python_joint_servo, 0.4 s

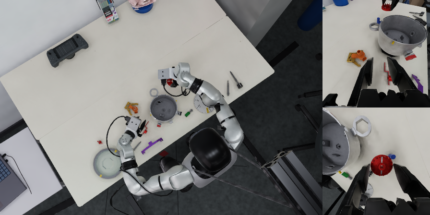R joints -90 -26 50 50 -6 58 79, 385 -96 103, 14 23 -96, 85 -53 -1, 50. L joints -35 66 -28 2 -44 21 -48, 310 133 81, 35 -76 -56, -89 -45 6, 30. Camera 76 163 1440, 17 -10 -98, -56 -83 -1
right.servo_j([-1.566, -0.458, 0.873, 0.876, -0.096, 1.009, 1.371])
right.gripper.move(0.050)
left.servo_j([-0.609, 1.150, -0.495, 0.028, -0.776, 0.359, -0.833])
left.gripper.move(0.030)

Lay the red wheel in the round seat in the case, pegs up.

right.servo_j([-1.661, -0.435, 0.939, 0.804, -0.103, 0.924, 1.508])
right.gripper.move(0.040)
left.servo_j([-0.835, 1.111, -0.568, 0.004, -0.791, 0.745, -0.692])
left.gripper.move(0.029)
